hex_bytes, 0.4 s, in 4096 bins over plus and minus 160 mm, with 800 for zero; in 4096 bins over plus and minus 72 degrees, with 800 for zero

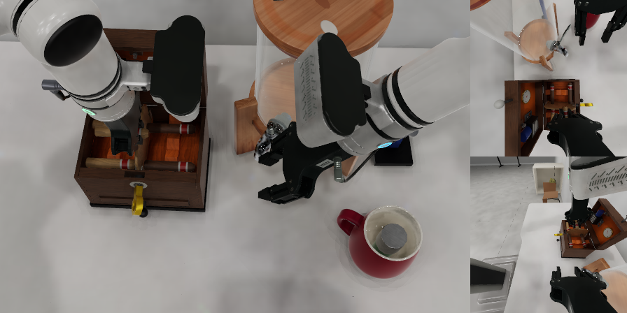R 43 589 264, -54 84 2, 3 0 100, 40. L -130 606 333, 1 98 22, -5 22 -97, 13. Camera 768, 0 90 44, 100 0 0

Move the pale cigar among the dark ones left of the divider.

8008008008008008005AC7618048157FF802806DA6
